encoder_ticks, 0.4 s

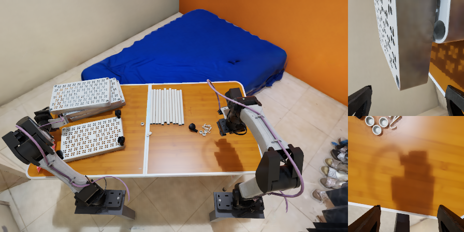R joints 10 87 72 -70 0 -5, 275 -262 167, 9 2 -100, 25 -97 0, 54. L joints 50 119 57 37 34 106, 397 642 102, 91 23 -35, -34 -7 -94, 73. Camera -137 -37 947, 53 2 -85, 2 -100 -1
2158,3034,2864,1255,2043,1990,54,2621,3405,2695,2473,2432,3250,73

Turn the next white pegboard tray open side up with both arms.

2158,3034,2864,1255,2043,1990,54,2597,3449,2737,2482,2400,3233,74
